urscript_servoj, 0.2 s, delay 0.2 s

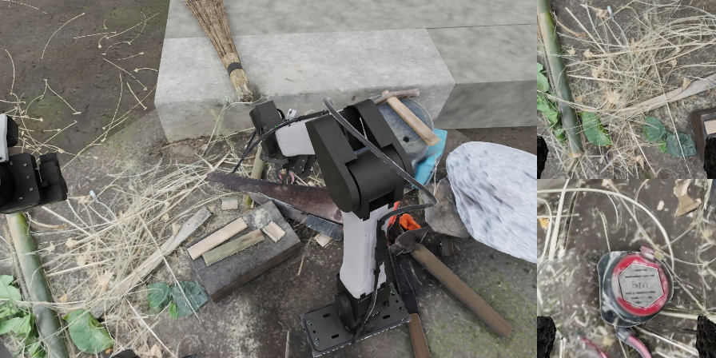R joints 8 108 59 -17 25 46, 407 -230 73, 42 -38 -82, -69 -72 -2, 85. L joints 12 76 97 -85 5 9, 267 254 356, 45 1 -90, 1 -100 0, 94. Camera -100 7 795, 53 -18 -83, -32 -95 0
servoj([0.1370, 1.8857, 1.0381, -0.2942, 0.4322, 0.8006]) # right
rq_move(23) # right
servoj([0.2054, 1.3292, 1.7012, -1.4829, 0.0864, 0.1647]) # left
rq_move(0) # left

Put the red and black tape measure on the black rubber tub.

servoj([0.0976, 1.8169, 0.9847, -0.2719, 0.3538, 0.6876]) # right
